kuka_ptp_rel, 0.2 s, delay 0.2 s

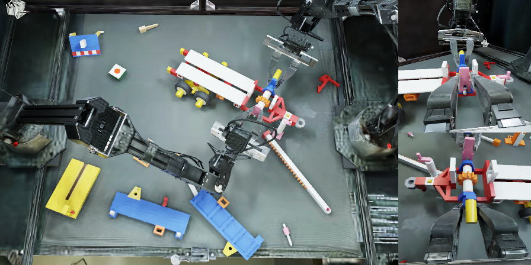R joints -59 15 32 49 82 -147, 132 -197 82, -72 42 -55, 46 88 7, 17. L joints -18 53 -22 -82 -82 56, 29 -140 113, 87 -50 3, -50 -87 1, 15. Camera -362 5 993, 35 0 -93, 1 -100 0

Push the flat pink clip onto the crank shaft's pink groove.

R: GRIP(0.0)
L: PTP_REL {A1 0.00, A2 0.11, A3 0.03, A4 0.02, A5 -0.02, A6 -0.08}
L: GRIP(0.0)
